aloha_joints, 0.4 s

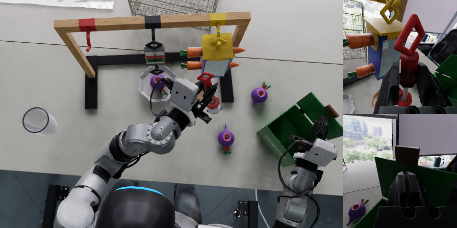R joints 10 -46 -31 -16 52 8 -8, 295 -384 189, 94 -32 6, -32 -95 0, 0. L joints -63 0 -24 -17 -68 50 56, 337 -107 242, 81 -56 -16, -51 -82 27, 18. Camera 86 -43 927, 24 2 -97, 10 -100 0
[-1.097, 0.007, -0.413, -0.298, -1.194, 0.864, 0.975, 0.22, 0.173, -0.805, -0.538, -0.285, 0.907, 0.141, -0.142, 0.00]

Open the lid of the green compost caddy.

[-1.097, 0.007, -0.413, -0.298, -1.194, 0.864, 0.975, 0.01, 0.119, -0.848, -0.554, -0.206, 0.926, 0.152, -0.112, 0.00]
